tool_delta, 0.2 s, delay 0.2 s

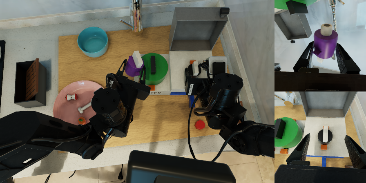R 190 553 233, 0 52 86, 100 0 0, 75. L -7 494 229, 22 23 95, -93 -24 27, 45. Camera 702, 0 95 30, 100 0 0

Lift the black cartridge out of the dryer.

R496499517500499499501 L500500500500500500455
